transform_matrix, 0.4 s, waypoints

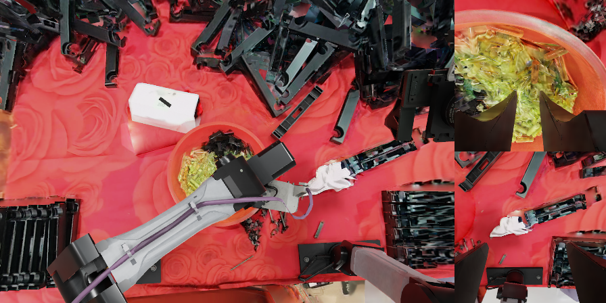R 274 -323 317, 51 -2 -86, 1 -100 3, 87. L 183 -25 80, -5 -18 -98, -97 24 1, 25. Camera 148 1 784, 18 -1 -98, -5 -100 0
right matrix: 0.860 0.009 0.511 0.274 0.021 -1.000 -0.019 -0.323 0.510 0.027 -0.860 0.317; gripper: 0.087
left matrix: -0.234 -0.971 -0.052 0.183 -0.955 0.239 -0.176 -0.025 0.184 0.008 -0.983 0.080; gripper: 0.025

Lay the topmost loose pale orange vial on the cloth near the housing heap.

right matrix: 0.859 0.009 0.511 0.274 0.022 -1.000 -0.019 -0.323 0.511 0.027 -0.859 0.317
left matrix: -0.249 -0.967 -0.051 0.174 -0.949 0.254 -0.185 -0.030 0.192 0.002 -0.981 0.056; gripper: 0.024
